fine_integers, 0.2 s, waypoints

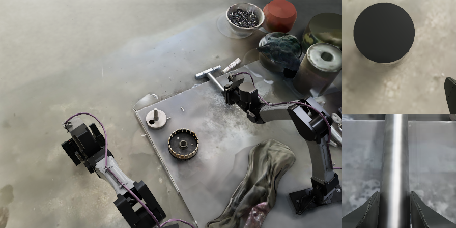R 544 -133 51, 92 20 -33, 22 -97 3, 25. L 375 511 134, 71 35 -61, 44 -90 -1, 86. Camera -193 311 1219, 50 -13 -86, -24 -97 0
54375,-13342,5136,-24577,-3020,-17554,2465,37476,51065,13430,-25821,-5995,-12620,8648

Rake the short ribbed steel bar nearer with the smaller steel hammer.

52836,-8510,2634,-24149,-2918,-17567,0,37476,51047,13436,-25831,-5992,-12607,8671
